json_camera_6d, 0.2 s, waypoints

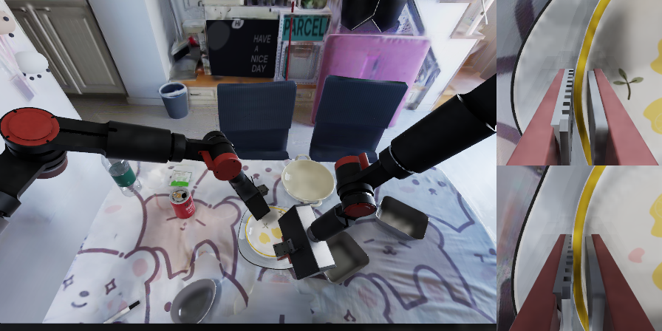R 86 232 612, -33 57 76, -25 -82 51, 5. L 30 135 696, 34 62 71, 49 53 -69, 7. Base. Head 0 49. Camera 671, 0 -66 -75
{"right": {"position": [0.086, 0.232, 0.612], "rotation": [-0.911, 0.022, -0.412, -0.250, -0.824, 0.508], "gripper": 0.005}, "left": {"position": [0.030, 0.135, 0.696], "rotation": [0.807, -0.579, 0.120, 0.486, 0.534, -0.692], "gripper": 0.007}, "base": [0.000, 0.000, 0.000], "head": [0.000, 0.849]}

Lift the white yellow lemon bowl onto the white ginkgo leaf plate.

{"right": {"position": [0.087, 0.236, 0.615], "rotation": [-0.911, 0.023, -0.412, -0.251, -0.823, 0.509], "gripper": 0.003}, "left": {"position": [0.031, 0.138, 0.699], "rotation": [0.806, -0.579, 0.121, 0.487, 0.532, -0.692], "gripper": 0.004}, "base": [0.000, 0.000, 0.000], "head": [0.000, 0.849]}
